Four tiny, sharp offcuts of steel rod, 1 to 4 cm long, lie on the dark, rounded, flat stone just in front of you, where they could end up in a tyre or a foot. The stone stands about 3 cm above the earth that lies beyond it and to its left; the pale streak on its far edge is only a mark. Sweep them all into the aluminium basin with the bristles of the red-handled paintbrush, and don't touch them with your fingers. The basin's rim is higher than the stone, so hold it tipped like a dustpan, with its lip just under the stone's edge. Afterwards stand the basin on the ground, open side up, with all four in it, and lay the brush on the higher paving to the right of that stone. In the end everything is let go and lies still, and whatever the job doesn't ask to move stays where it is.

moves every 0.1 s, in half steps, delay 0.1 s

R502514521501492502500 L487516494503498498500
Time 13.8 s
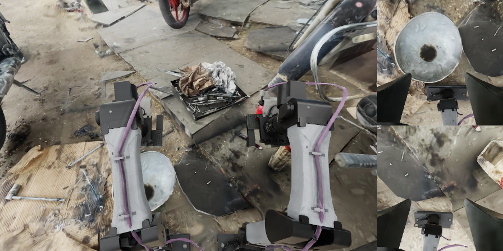C550 R568623331498590544600501501087 L465623329498588547600501503087

R502530539503484501500 L472530490504494495500
R504546557503476501489 L461536485508494494493
R506556563501470502489 L463530481514496493493
R505556566502468503493 L467530479518498491500
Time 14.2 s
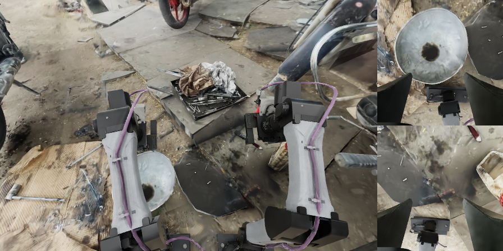C550 R568629339495589546600501509076 L457632327496589546600500510081

R502538542502474503500 L484514487514502493500
R499538542502474503492 L485516488513502491495
R499538553507472503492 L477522491516502492495
R503550565507468503500 L466534484517498489500
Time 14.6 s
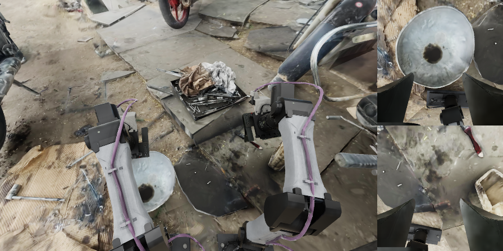C550 R569636348489587547598501521069 L451638324497587549599496514077

R502542542499474503500 L482518491514502493500
R502540542502474503493 L483518492514502493495
R502538554507472503493 L477520494519502492495
R504546567508468504500 L465532487519498492500
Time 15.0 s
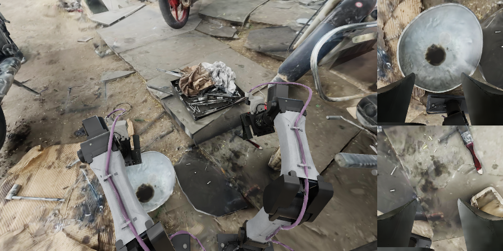C550 R570643357483587546595502533062 L445645321498585552598491519072

R499536546504474502500 L482518495516502494500
R503530551507474503492 L485516496516504494495
R506522563514472503492 L475518495520502494495
R509532578514468503500 L465532490519498492500
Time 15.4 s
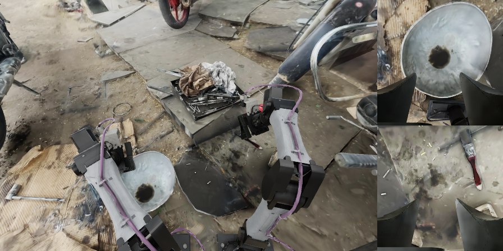C550 R571652364476587542590504544055 L439652319498583555597487522068

R513538578512466504495 L463536491519498492495
R516538578514464503495 L464536493518500491495
R519534579517464503500 L462540494518500491500
R525536574517466503500 L461544495517500489494
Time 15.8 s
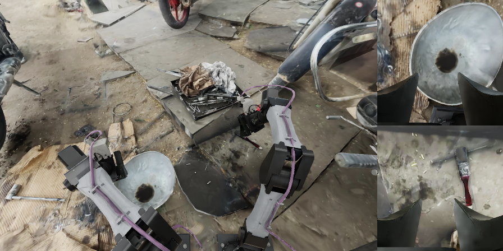C550 R573663375469587538582505557050 L431660315498580560595483528064

R529536569517468503500 L462544494518500491494
R530534559515470504500 L466538496518500491500
R523522545514476503500 L478526500516502492500
R511518531514482503500 L481518503514502493495
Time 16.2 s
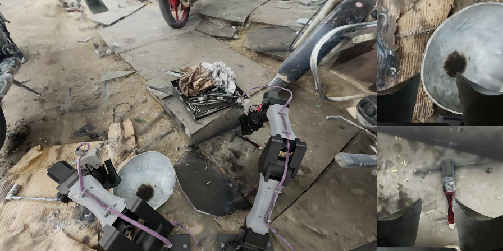C550 R578672383463585537575504566050 L424668312499578563592477531059

R503516522511488502500 L482516505514502496495
R499518517509492503500 L482516505514502496500
R498526508505494504500 L486514504514502496500
R498532501501496504500 L489508505512502497500
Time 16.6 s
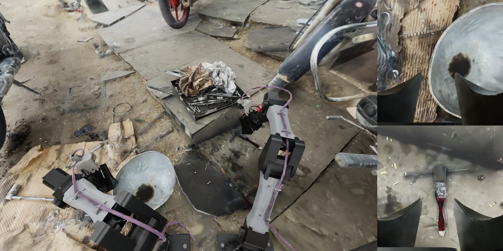C550 R579674386462584539572500569050 L421672311499576565591474532054

R498528501501496504500 L489506505512502497500
R498526501501496504500 L490504507512502497500
R498526501501496504500 L490506507511502498500
R498528501501496504500 L492506506511502498500
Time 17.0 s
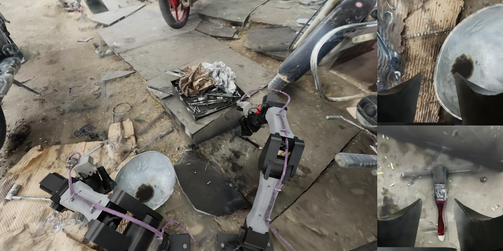C550 R579676386462584539572500570050 L419674311499575566590472533054

R498524501501496504500 L494502506511502498500
R500520500499496506500 L497500507511502498500
R500514500 L498496508509504499500
R498510501 L499494510509504499500
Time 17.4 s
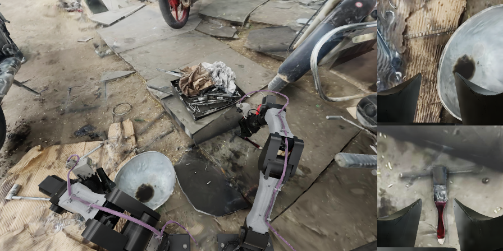C550 R579679386462584539571500570050 L418675310499575567590472533054

R499506503 L499494510509504499500
R499504503 L499492510509504499500
R501504502 L498492508507502500500
L499494506
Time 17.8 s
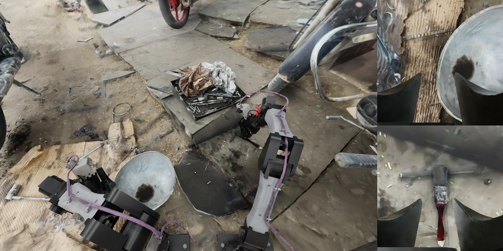C550 R579680386460583538571502571050 L418675311501573568590470531054

L498494504
R498496501
hold
hold
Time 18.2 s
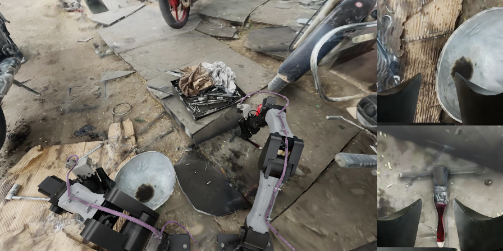C550 R579680386459583538570502571050 L418675311501572569590470530054

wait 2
R503508501502498499494 L503512501499502503492
R504518499502498499494 L507526503499502503493
R503530498501498497492 L518546502498504501485
R503544493497498499495 L527560501498504497489
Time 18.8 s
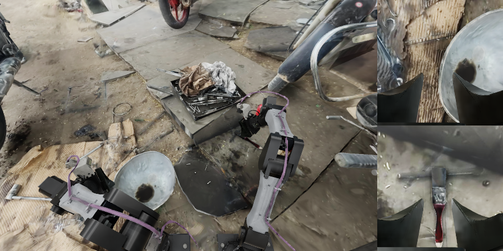C550 R579680387459582540570500572043 L417677312498571570591472530043

R501546490496500501494 L530560502497502495486
R502544492 L531556503496502493492
R501538490 L528546503496502493492
R501534490 L523538502496502493500
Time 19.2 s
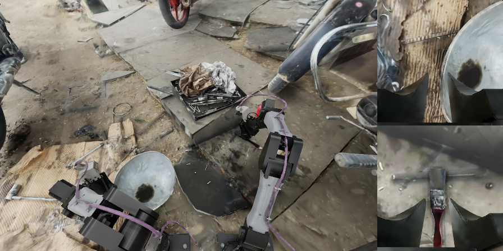C550 R579685387459582539569500572038 L420685312499571571592473529029

R501526490 L520528501496500493500
R501522490 L517520501496500493500
R501520490496500501462 L516514499496500493473
R500518493497500499462 L514514500494500494473
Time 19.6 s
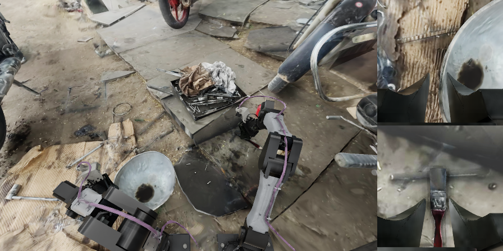C550 R579686387459583539569500572024 L420687312499571571592473528011

R500518493497500499476 L513514501495500496489
R501518490496500501476 L512514499495500496500
R501518490494500499476 L509514496495500496500
R501518490 L509512496495500496500
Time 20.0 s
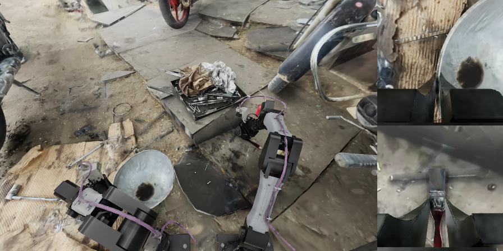C550 R579686387459582540569500572024 L421687313500571571592472528004

R501504490 L504490495494498499496
R501488490 L501466494493498504496
R496474486494510499490 L492438491491496516496
R491460489499520498490 L478408496491496533496
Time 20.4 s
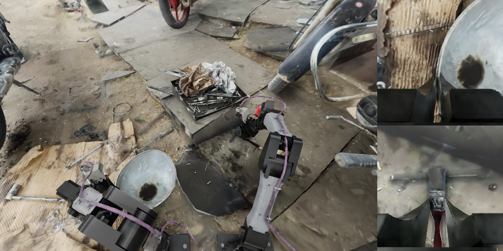C550 R579686387458582539569501572024 L425687311504575567590469530004

R478458481499536498490 L467394498492496546496
R467456476498548497490 L466390499493496550496
R454460471496556498490 L474396501493496548497
R447462471497560499490 L481402501494494545497
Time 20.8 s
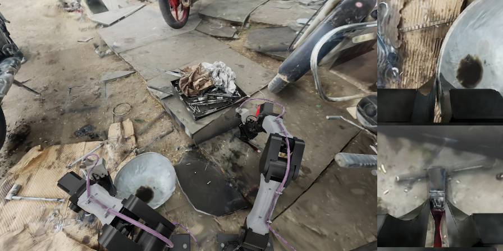C550 R576686383467583544581501559024 L424677309488580559594491532004

R452468474500562500490 L489408502495494547497
R461476478500564500490 L493410500493492548497
R476486485500558500490 L502416499491490547497
R485494488500552500490 L509424496489488545497
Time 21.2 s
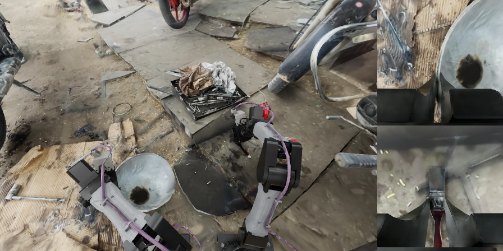C550 R569686379480583552593500536024 L426668310473580554595512529004

R493500490498538501490 L514430496488486547497
R493508490498524501490 L515434490488484547497
R494508492497514499504 L517440486486480548497
R493508490496510501500 L515444483486478548497
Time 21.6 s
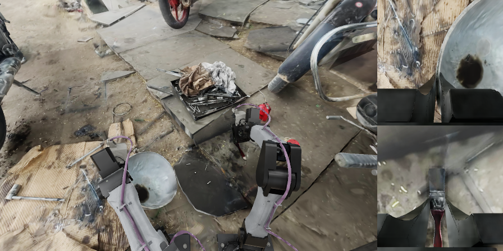C550 R569686379487582556597500523024 L434660313459576550591532526004

R492508488494506499500 L500456478488480537496
R491508489494506499520 L485468474493480526496
R491508489494504499520 L476476475495482518496
R493504493496504498513 L476478478496488515496
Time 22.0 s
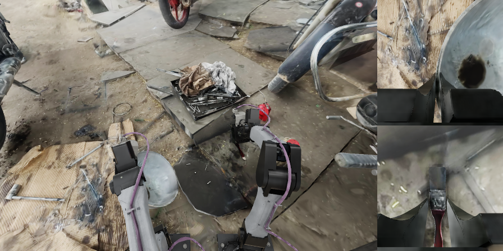C550 R567687379487582555597501523043 L436658312448573545586543529004

R501504494496506498500 L479478483497490514496
R501504494497506499500 L480480484498492511496
R501502494 L484480487499494510496
R503500493 L486482490498496508496
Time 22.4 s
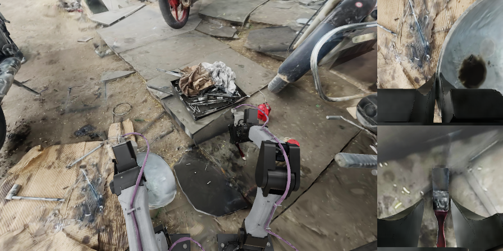C550 R567687379488583555598500521043 L435657311445572543584545531004

R501498494 L489484495500498507496
R501486502513502506500 L493488500
R501476509527502508500 L498490504
R497476507523500509500 L501492504
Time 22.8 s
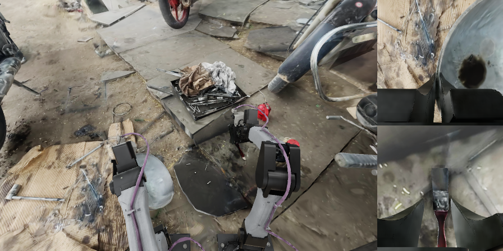C550 R567687379489579560598499520043 L434656310442571541582548531004

R494470509528498513500 L501494504
R494462513534498516500 L502496503
R495462511532498515500 L503496505
R494460509535496517500 L503496505
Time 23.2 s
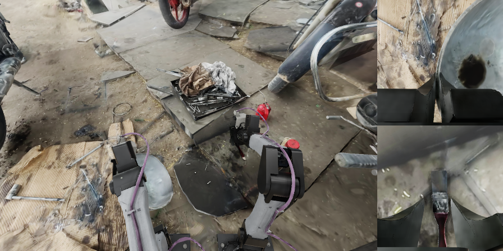C550 R567686380487570570598500518043 L434655310442570541581549531004

R493458512544496519500 L502496503
R494458509547496519500 L502498503
R492458506548496521500 L503498505
R492460506548496521500 L503498505
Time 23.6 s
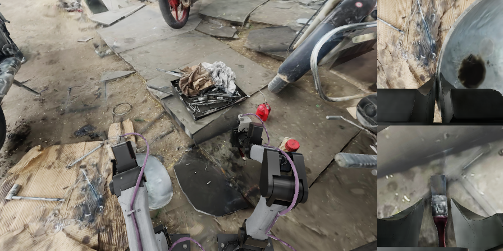C550 R568686381484550585599503517043 L434655310442570541581549531004

R492462506548494521500 L503498505
R493472507547494519500 L503500505
R492496503539494519500 L502500503
R493506500524494515500 L502500503
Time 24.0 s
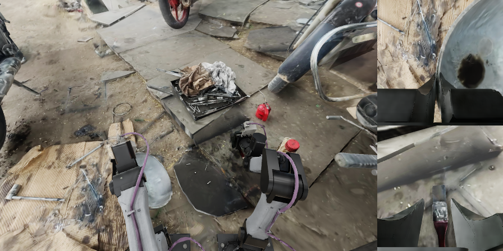C550 R567683381481523596598506518043 L434655310442570541581549531004

R494500502512494511500 L502500503
R497480509511494505500
R499480510508494502500
R499480510509494499500
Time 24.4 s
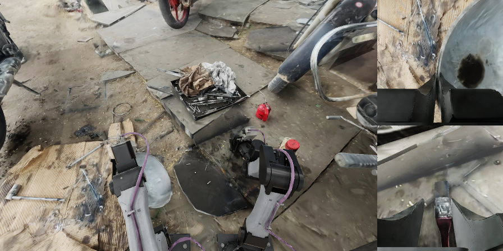C550 R566685380480520596598511518043 L434655310442570542582549531004

R499480510509494499500
R499480510508496497500
R502482511506498498500
R502482511506498498500
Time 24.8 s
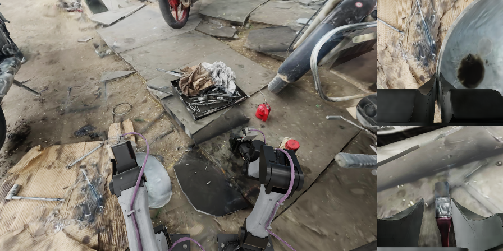C550 R566685380478519596597511520043 L434655310442570542582549531004

R504482509506500498500
R504484509
R503488508
R502490506
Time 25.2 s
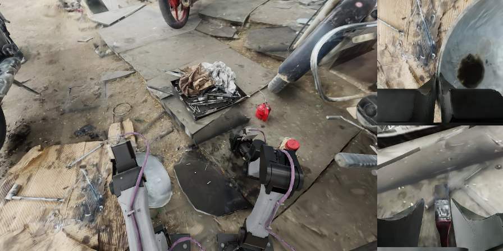C550 R566683381478517596597511521043 L434655310442570542582549531004

R502494503
R501496502
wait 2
R504502502499496498500
R508506504499492498500
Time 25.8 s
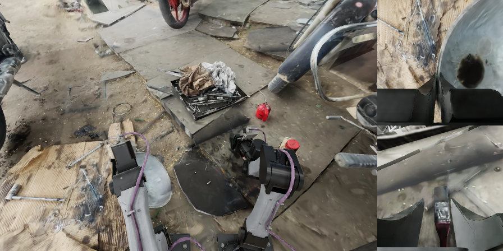C550 R566683382478516596597510521043 L434655310442570542582549531004

R507516503499492498495
R502530499496494498495
R494538494494494499495
R495532496
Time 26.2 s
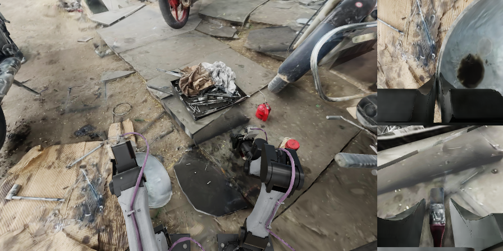C550 R568684382476516596597511522038 L434655310442570542582548531004

R495520496
R497518495
R498514497
R498514497
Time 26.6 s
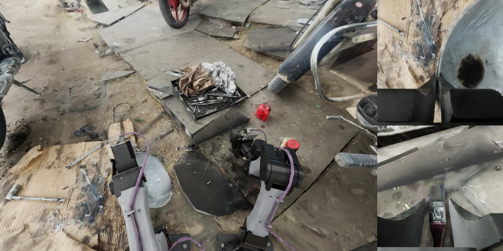C550 R568685382476516596597510523037 L434655310442570542582548531004

R498514497499498498463
R498514497499498498463
R498514497499498498477
R499512496496498498477
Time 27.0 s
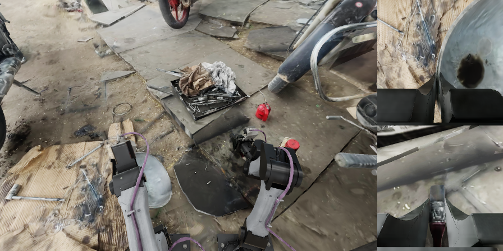C550 R567685383475515596597510523024 L434655310442570542582548531004

R499512496497500499477
R499492496
R499472496
R489446491484506506490
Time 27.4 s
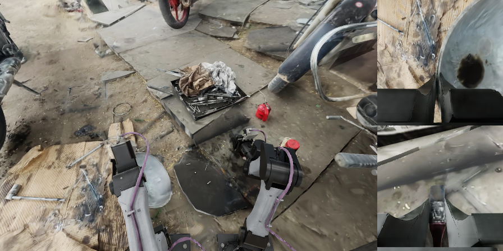C550 R567685382475517595597510524024 L434655310442570542582548531004

R477420484475512509490
R481414489486512507490
R467406498493516507490
R458412494486522512490
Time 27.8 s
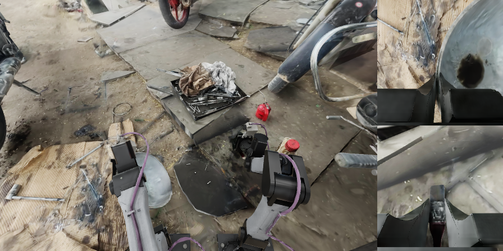C550 R564681378477535591597518518024 L434655310442570542582548531004

R442416486480524513490
R441410487483528514490
R442414486483530514490
R441424484481532515490
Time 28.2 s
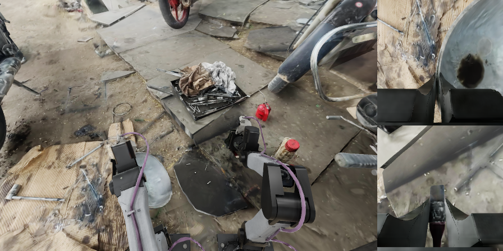C550 R552677371481555581596527505024 L434655310442570542582548531004

R442430486481534518490
R443432487481534518490
R446436488481536518490
R446438491482534519490
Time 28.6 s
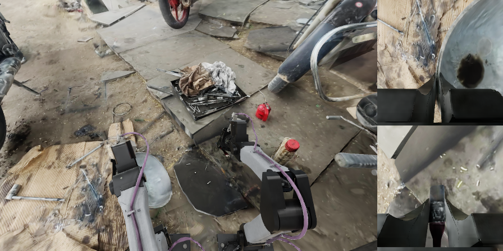C550 R542675365486572568594531487024 L434655310442570542582548531004

R447446492482534519490
R447456492479534519490
R447474492474534519490
R447484489472532519490
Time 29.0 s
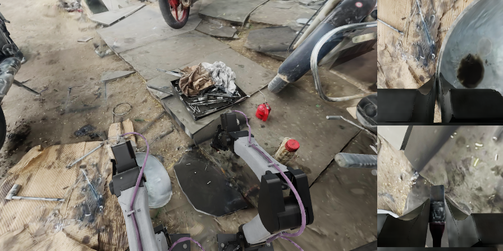C550 R533671360488582555589533469024 L434655310442570542582548531004

R448486491472532519490
R447486492472530519490
R447488492472530519490 L515490504493508504497
R446492491471530522490 L529478512488516508497
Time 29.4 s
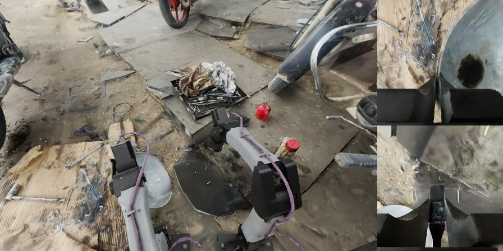C550 R527672356490592537582529450024 L434655310443570542582548531004

R446494491469528523490 L536478514489516509497
R447496492468528524490 L529480514493508512497
R451500494468526524490 L522486507497500509497
R452502493467526522490 L517490503498496508497
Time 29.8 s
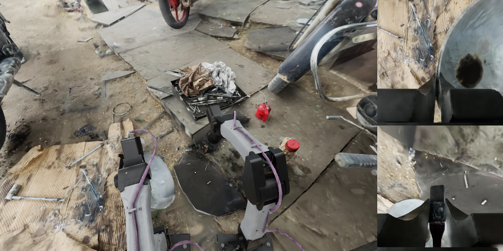C550 R521675353485597518572523435024 L440652313445571544583552521004

R458506494467526522490 L516492502499494506497
R465510497467526522490 L514492503501494504497
R471512500468524521490 L510494501502494503497
R479512502473522518490 L504496499502494503497
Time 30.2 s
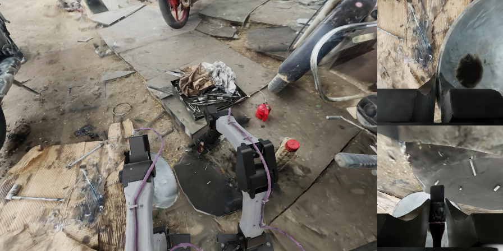C550 R516679351477597500563514424024 L443652315445571544583552521004

R484510506479518516490 L502496496501494502497
R487502506486514512490 L502496496
R489500505488512511490 L499496496
R489500505487512509490 L498496497
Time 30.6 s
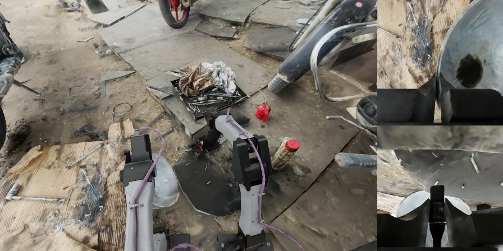C550 R515682351472595490557509418024 L444652314445571543583551522004

R491502504485514510490 L495496496501498502497
R491506504485514510490 L494496494
R492502503487512509490 L495498496
R492496506492510506490 L495498496
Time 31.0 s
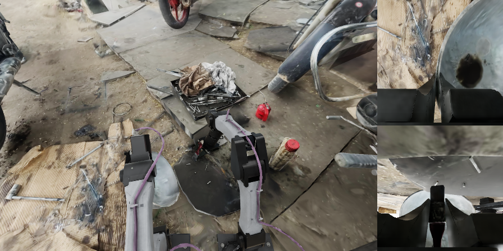C550 R515685351467593483553503415024 L443652314444571543583551523004

R493490507498508504490 L498498497
R494488506501506502490
R494488506
R497488507
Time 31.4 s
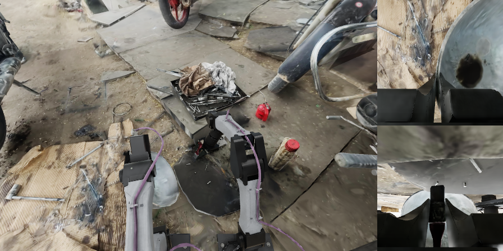C550 R514685351466592482551502414024 L443652314444571543583551523004

R497488507
R498492504
R498494501
R500494500
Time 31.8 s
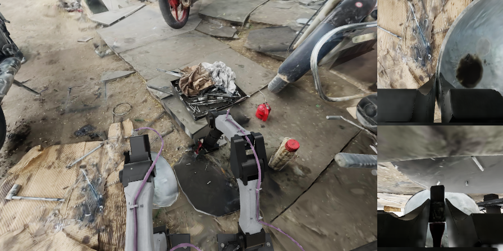C550 R514684352466592483550502413024 L443652314444571543583551523004

R500494500
R500494500
R500494500
R500494500
R500496500
R500496500
R500496500
R500496500
R500496500
R500502500 L504502499
R502506499 L511500502
R502506499 L508500502
R502506496 L506500501
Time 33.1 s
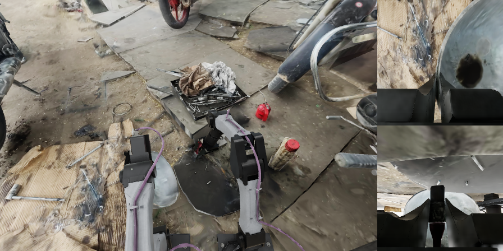C550 R514684351466592483550502413024 L444651315444570544583551522004

R502506496
R502506496
R502506496
R503506493
